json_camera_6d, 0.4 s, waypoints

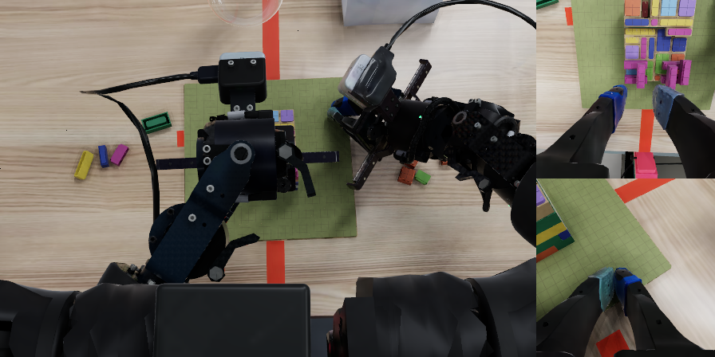R 78 -78 896, -67 -20 72, 51 -83 24, 0. L -19 -17 792, 1 0 100, 100 -4 -1, 22. Camera 849, -1 -29 -96
{"right": {"position": [0.078, -0.078, 0.896], "rotation": [-0.545, -0.527, -0.652, 0.510, -0.826, 0.241], "gripper": 0.000}, "left": {"position": [-0.019, -0.017, 0.792], "rotation": [-0.043, -0.999, -0.003, 0.999, -0.043, -0.006], "gripper": 0.022}}

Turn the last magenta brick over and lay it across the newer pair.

{"right": {"position": [0.077, -0.079, 0.895], "rotation": [-0.537, -0.527, -0.659, 0.513, -0.824, 0.242], "gripper": 0.000}, "left": {"position": [-0.087, -0.041, 0.805], "rotation": [0.222, -0.971, 0.088, 0.973, 0.215, -0.081], "gripper": 0.023}}
